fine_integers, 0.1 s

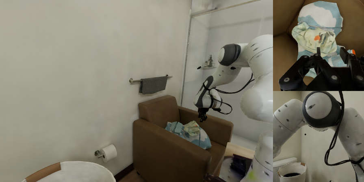R 349 -611 -40, 17 -29 -94, -54 78 -33, 50. Camera 131 530 458, 64 -73 -24, -75 -66 1
34926,-61114,-3983,-8925,28895,-5003,4985

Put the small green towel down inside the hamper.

35219,-60949,-6408,-7297,29160,-4958,4978
